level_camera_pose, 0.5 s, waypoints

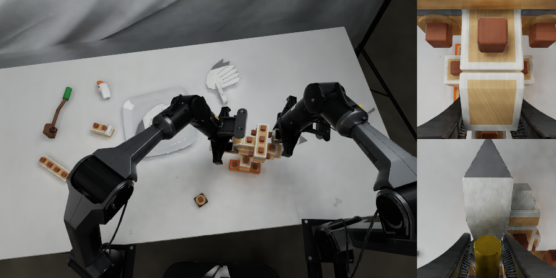R 152 705 312, -26 96 5, -19 0 -98, 27. L 35 741 302, 49 87 -7, -17 1 -99, 31. Camera 840, -5 92 40, 100 6 0
R538676328474596505481500402027 L509685325549587493483501401031

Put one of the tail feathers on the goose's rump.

R535676329472596505481500402000 L510684324550586492483501402000
